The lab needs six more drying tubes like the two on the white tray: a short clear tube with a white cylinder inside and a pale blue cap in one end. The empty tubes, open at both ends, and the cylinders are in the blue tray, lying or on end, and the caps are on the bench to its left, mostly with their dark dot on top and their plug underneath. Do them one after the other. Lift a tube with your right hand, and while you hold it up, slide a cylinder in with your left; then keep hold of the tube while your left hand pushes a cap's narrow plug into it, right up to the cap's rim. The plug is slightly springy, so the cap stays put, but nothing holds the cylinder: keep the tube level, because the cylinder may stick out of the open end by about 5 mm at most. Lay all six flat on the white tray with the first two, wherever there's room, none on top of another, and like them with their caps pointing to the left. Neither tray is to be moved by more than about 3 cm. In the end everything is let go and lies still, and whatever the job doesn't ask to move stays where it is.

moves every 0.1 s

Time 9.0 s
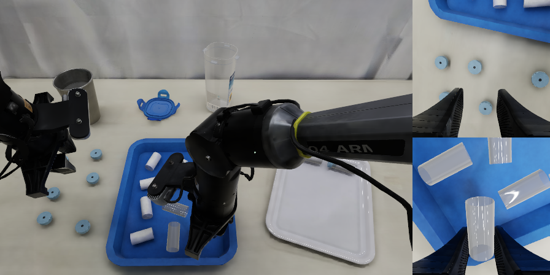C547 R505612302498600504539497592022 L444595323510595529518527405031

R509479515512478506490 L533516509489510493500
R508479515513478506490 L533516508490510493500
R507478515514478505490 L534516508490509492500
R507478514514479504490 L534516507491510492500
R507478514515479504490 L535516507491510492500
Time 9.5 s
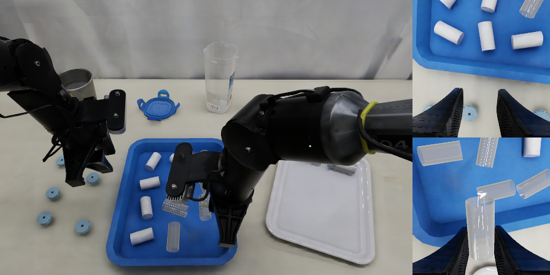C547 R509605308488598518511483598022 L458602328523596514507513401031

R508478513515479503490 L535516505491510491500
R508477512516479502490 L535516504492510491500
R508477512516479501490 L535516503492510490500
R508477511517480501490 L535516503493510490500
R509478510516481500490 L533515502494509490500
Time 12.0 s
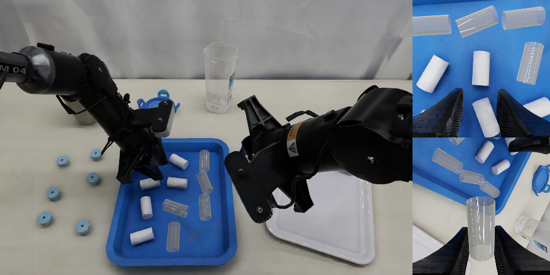C547 R518586316468580550453440565022 L479613331542590493488498401031

hold
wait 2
L504502499500501500500
L507505499500503500500
L508511499
L508516499
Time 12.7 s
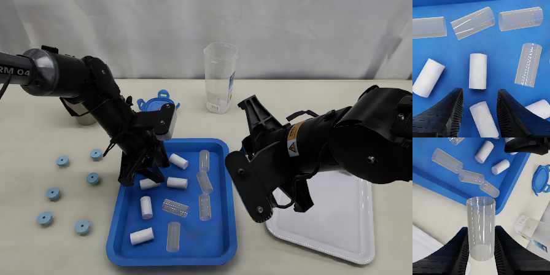C547 R518586316468580550453440565022 L480614330542590491486497401031

L507517501
L506515503
L505512503
L504511502
L503511502
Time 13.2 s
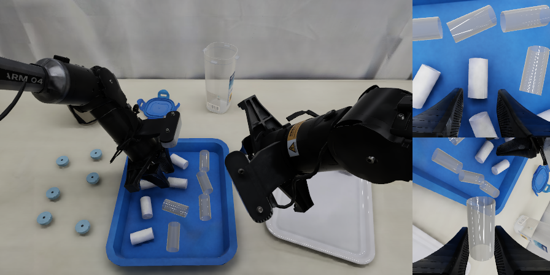C547 R518586316468580550453440565022 L482618330543590491485497401031

L503512501
L503513501
L503512501
L502509501
L501507501
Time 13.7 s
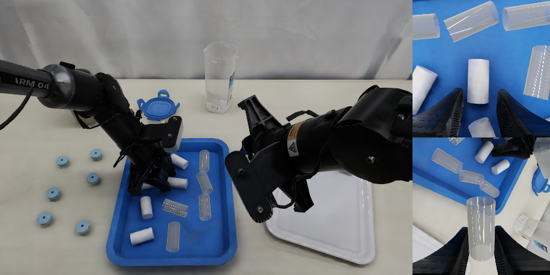C547 R518586316468580550453440565022 L482621329543590491485497401031

L501505501
L501505501
L501505502
L501505502
L501504501
L501502501
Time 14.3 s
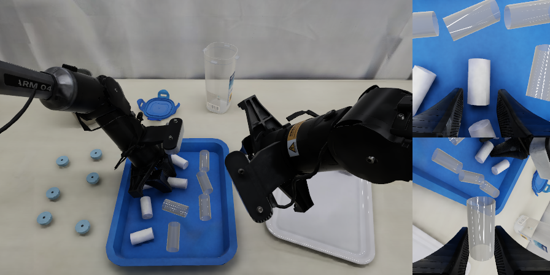C547 R518586316468580550453440565022 L483622330542590491486497401031

hold
hold
hold
L500499501501500500479
L500499501501501500479
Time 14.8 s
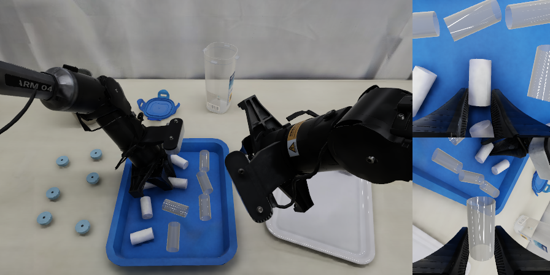C547 R518586316468580550453440565022 L483622330542590492486498401018

L500500500500501500491
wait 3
L498492500
L497484500
L498474496497496499500
L498464493496492498500
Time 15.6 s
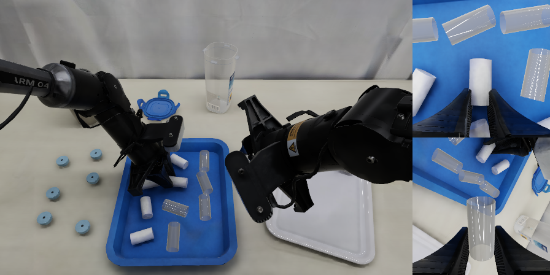C547 R518586316468580550453440565022 L483618329543590491486496401014

L502462487492487497500
L505466480488483496500
L508470475485481495500
L510471473484480495500
L511470472483480495500
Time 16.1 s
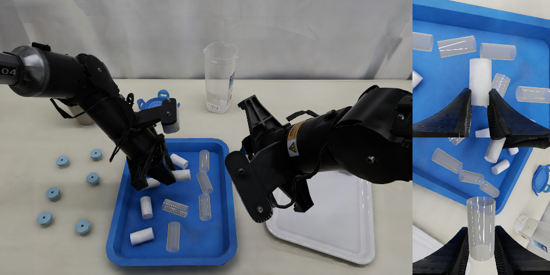C547 R518586316468580550453440565022 L486606322550586488509481402014

L511470471483480495500
L511470471483481495500
L511470471482482495500
L511470471482482495500
L510470470481483495500
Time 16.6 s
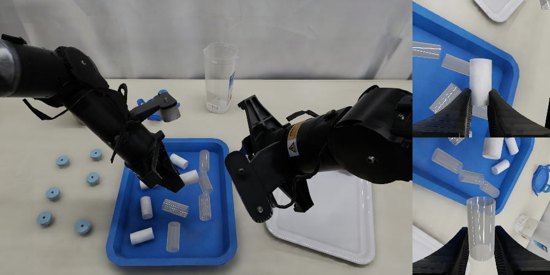C547 R518586316468580550453440565022 L490595311558579483532458415014

L509470470481483495500
L509470470481483495500
L513474477483486496500
L517477485485489497500
L516485494491493498500
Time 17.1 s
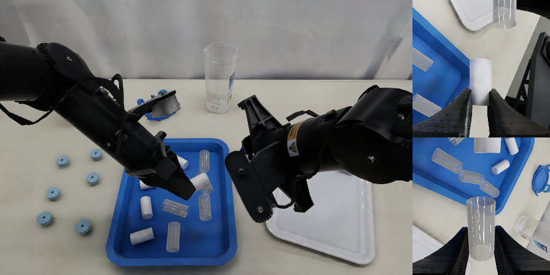C547 R518586316468580550453440565022 L495587302565572478545439435014

L513489500495496499500
L511492504
L509495505
L508498504
L508499503
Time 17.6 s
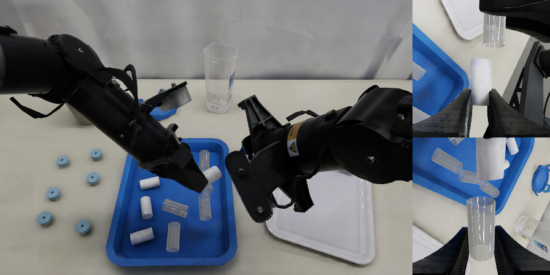C547 R518586316468580550453440565022 L499585304566571478546438437014

L508498503
L505498502
L503498501
hold
hold
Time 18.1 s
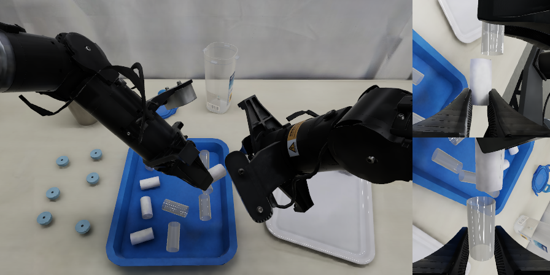C547 R518586316468580550453440565022 L501584305567571478546437437014

hold
L502499497500503499500
L503498494500505498500
L504498493501506498500
L503498495501505498500
L502498497501503499500
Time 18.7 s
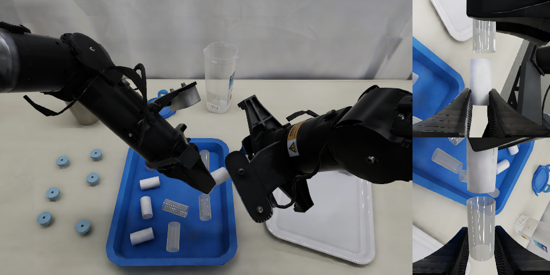C547 R518586316468580550453440565022 L502584303566571475543437435014

L501498499
L501498499
hold
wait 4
R499500499
R498501499
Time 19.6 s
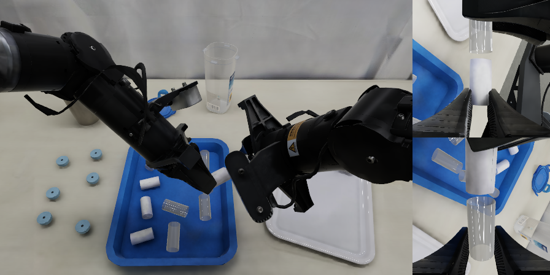C547 R518586316468580550453440565022 L502584303566570475542437434014

R497501498
R496501498
R495501497
R494501496
R494501496
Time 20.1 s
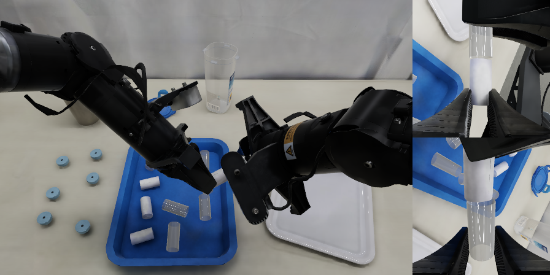C547 R517585315468580551455440566022 L502584303566570475542437434014

R494501496
R496502497 L502500501500499499500
R496502498 L505501503
R497502498 L507501504501497498500
R497502498 L509501505501496498500
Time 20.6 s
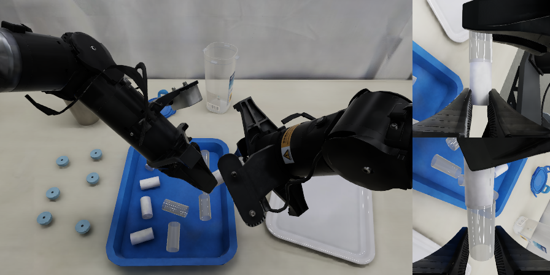C547 R516585315468580551455440566022 L503584303567570475541437434014

R497502498 L510501505501496498500
R497502498 L509502505501497499500
R498502499 L509502505
R499501499 L509502505
R499501500 L507501504
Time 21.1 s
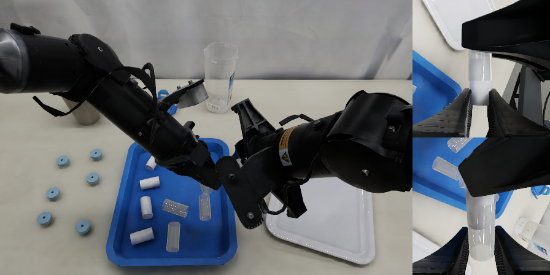C547 R516586314468580551454440566022 L505584305568570477542438434014

L505501503
L504501503
L503500503
L503500503
L503500502
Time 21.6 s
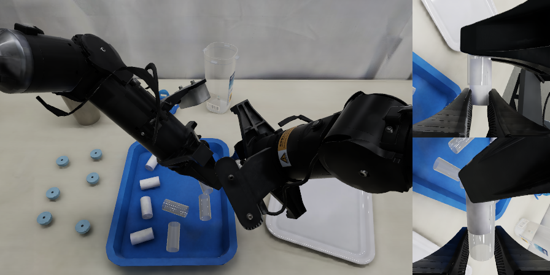C547 R515586314468580550454440566022 L506584305568570477542437434014

L502500502
L502500502
hold
hold
hold
hold
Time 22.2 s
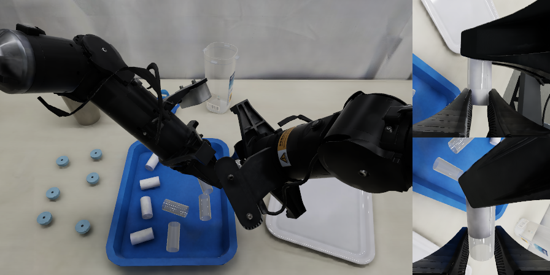C547 R515586314468580550454440566022 L507584305569569478543437435014

L500500500500500500522
L499500500500500500522
L499500501500500500512
L498501502
L498501502
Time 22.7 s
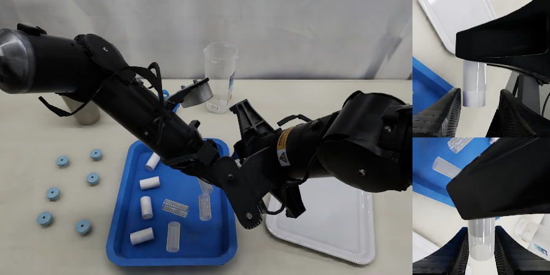C547 R515586314468580551454440566022 L507584305569569478542437435035

L498502501
L498501500
L492501496
L486501492
L474503485500500502500
L466502481501500502500
L474500485
